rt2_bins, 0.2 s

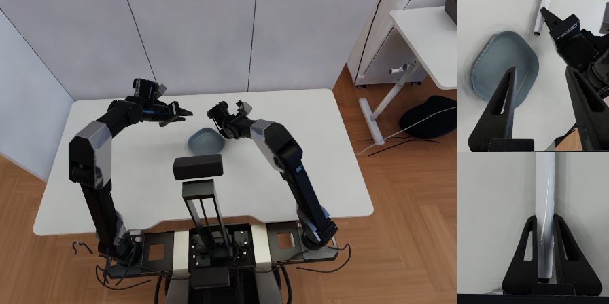R 463 -77 26, 70 -10 -71, -52 -75 -41, 16. L 405 95 156, 33 -69 -64, -11 -70 71, 46. Camera -160 -29 886, 49 -2 -87, -6 -100 -1

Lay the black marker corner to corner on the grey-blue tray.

0 115 134 144 144 119 147 255 128 113 128 128 128 128 135
